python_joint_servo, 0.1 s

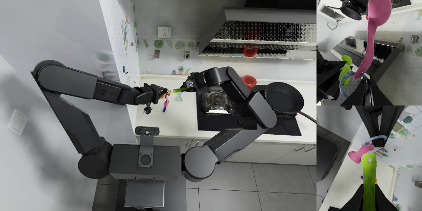R joints -92 54 59 -103 -102 61 70, 344 -147 539, 10 70 -71, 84 32 43, 15. L joints -33 -162 53 129 -14 -10 -20, 336 -61 530, 50 -77 -40, 70 63 -34, 6. Camera -185 -45 1271, 51 1 -86, 5 -100 1
right.servo_j([-1.601, 0.934, 1.034, -1.798, -1.779, 1.068, 1.221])
right.gripper.move(0.015)
left.servo_j([-0.584, -2.832, 0.926, 2.249, -0.241, -0.172, -0.349])
left.gripper.move(0.006)

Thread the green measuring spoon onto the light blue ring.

right.servo_j([-1.611, 0.936, 1.033, -1.812, -1.779, 1.059, 1.226])
right.gripper.move(0.009)
left.gripper.move(0.000)
